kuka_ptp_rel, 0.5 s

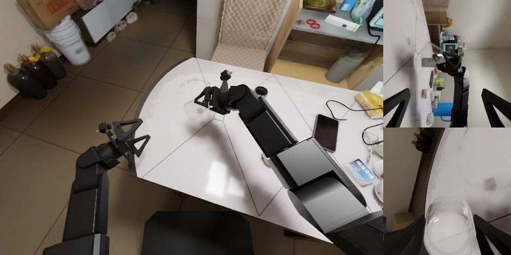R joints -25 8 28 -74 -62 -10 54, 617 -13 132, 36 69 -63, 15 -71 -69, 64. L joints -7 -5 15 87 97 -8 -65, 484 184 161, 65 -76 0, 0 0 100, 99. Torso joints 20. Base. Camera 219 26 633, 51 1 -86, 0 -100 -1

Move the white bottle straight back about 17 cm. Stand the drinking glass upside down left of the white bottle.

R: PTP_REL {A1 -9.02, A2 0.36, A3 9.62, A4 6.80, A5 12.15, A6 -3.92, A7 2.89}
R: GRIP(40.5)
L: PTP_REL {A1 -0.16, A2 -0.12, A3 0.16, A4 0.01, A5 0.00, A6 0.00, A7 0.00}
L: GRIP(100.0)
